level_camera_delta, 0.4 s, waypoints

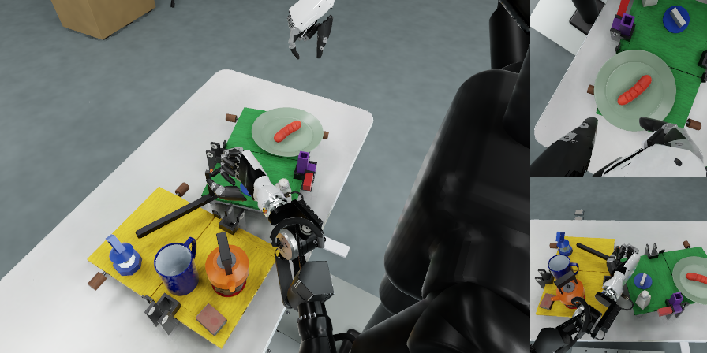R 99 448 741, 1 97 -26, -100 0 -6, 40, tips -17 115 200, -17 170 214, -29 117 165, -49 121 160, -70 124 156. L -123 586 486, -95 25 17, 18 0 98, 9, tips 20 114 205, 22 155 208, 30 114 157, 51 119 153, 72 124 149. Camera 697, 0 77 64, 100 0 0

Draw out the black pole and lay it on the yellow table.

R500500500500500500504t500500500i500500500 L502524499499500500491t500500500i500501500
